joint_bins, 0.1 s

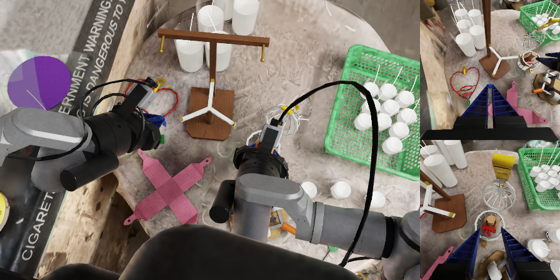R joints -60 -32 83 -107 -9 86 12, 411 -58 111, 71 -4 -71, -5 -100 0, 49. L joints -69 86 -98 -132 5 38 0, 389 199 191, 64 -30 -71, -42 -91 0, 10. Camera 138 7 914, 30 9 -95, 27 -96 0

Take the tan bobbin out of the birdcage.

128 128 128 128 128 128 128 123 128 128 128 128 128 128 128 0
